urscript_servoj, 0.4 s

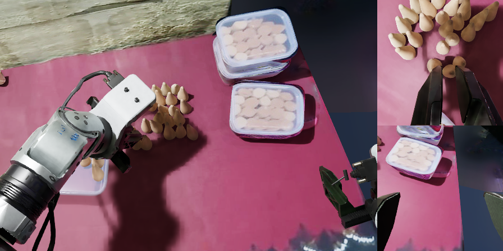R joints -27 -7 -21 -33 -49 69 79, 306 -206 144, 77 23 -60, 29 -96 1, 82. L joints -70 36 -53 33 -41 50 -25, 377 92 40, 35 -35 -87, -71 -70 0, 13. Camera 115 3 746, 37 1 -93, 2 -100 0
servoj([-0.4700, -0.1212, -0.3695, -0.5829, -0.8487, 1.1996, 1.3706]) # right
rq_move(0) # right
servoj([-1.2136, 0.6338, -0.9177, 0.5803, -0.7098, 0.8666, -0.4279]) # left
rq_move(214) # left

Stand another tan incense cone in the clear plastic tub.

servoj([-1.2024, 0.6356, -0.9178, 0.5781, -0.7094, 0.8585, -0.4247]) # left
rq_move(255) # left
